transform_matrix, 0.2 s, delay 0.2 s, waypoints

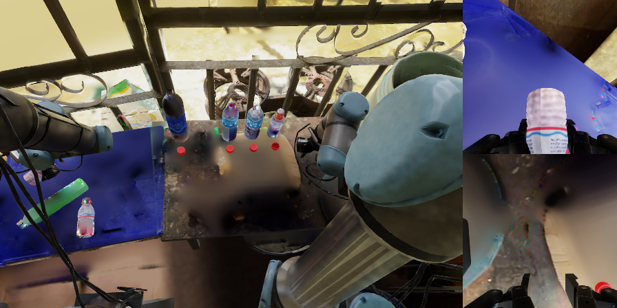R 469 -316 90, 9 -1 -100, 25 97 1, 45. L 468 623 -16, -24 49 -84, 70 69 20, 46. Camera 78 8 867, 46 -6 -89, -4 -100 5
right matrix: -0.964 0.251 0.089 0.469 0.251 0.968 -0.012 -0.316 -0.089 0.011 -0.996 0.090; gripper: 0.045
left matrix: -0.676 0.698 -0.236 0.468 0.539 0.687 0.488 0.623 0.503 0.203 -0.840 -0.016; gripper: 0.046

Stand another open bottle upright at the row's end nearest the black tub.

right matrix: -0.942 0.335 0.013 0.419 0.335 0.942 -0.026 -0.478 -0.021 -0.020 -1.000 0.112
left matrix: -0.677 0.699 -0.231 0.467 0.543 0.686 0.484 0.623 0.497 0.202 -0.844 -0.017; gripper: 0.005
